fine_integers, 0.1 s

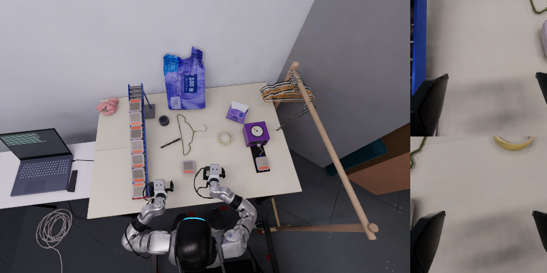R 359 -67 81, 81 0 -59, -2 -100 -3, 83. L 268 205 95, 79 11 -60, 11 -99 -4, 82. Camera 57 -45 1145, 42 3 -91, 4 -100 -2
35889,-6697,8076,-27885,469,-14155,8280,26833,20478,9472,-27352,-1263,-13596,8239

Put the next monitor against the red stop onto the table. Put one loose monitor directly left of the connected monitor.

36864,836,6827,-28192,-837,-13415,8280,23144,26819,11362,-27273,-1562,-14127,8278
